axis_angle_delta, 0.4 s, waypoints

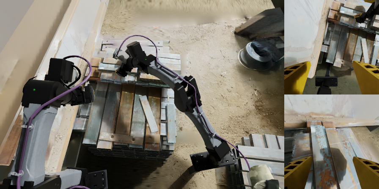R 576 64 113, 57 57 -59, 81 -52 28, 93. L 278 254 294, 45 1 -89, 1 -100 -1, 93. Camera -96 56 889, 50 -8 -86, -17 -99 0

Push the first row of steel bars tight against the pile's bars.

right position: 2.0 -1.9 -0.3; rotation: -0.15 -0.14 -0.98 3.8
left position: 0.0 0.0 0.0
